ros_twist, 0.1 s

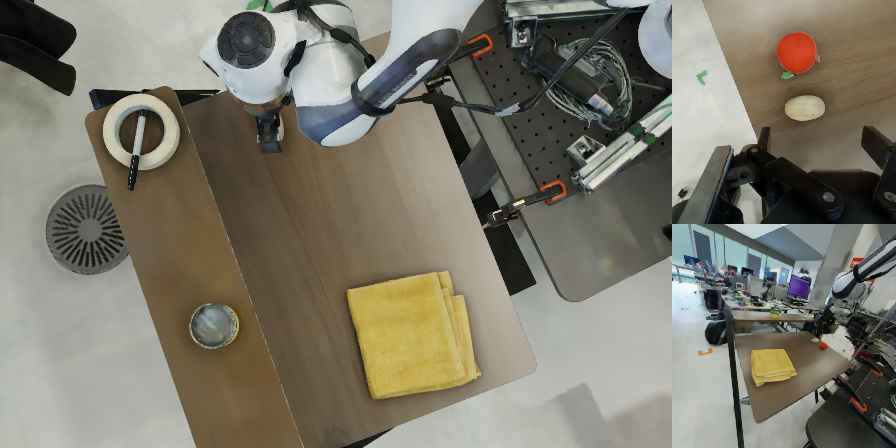R 641 -134 113, -1 -1 -100, 31 95 -1, 89. Camera 677 220 1402, -5 -12 -99, -93 38 0

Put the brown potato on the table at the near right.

twist: {linear: {x: 0.000, y: 0.000, z: 0.000}, angular: {x: 0.00, y: 0.00, z: 0.00}}
gripper: {position: 0.089}
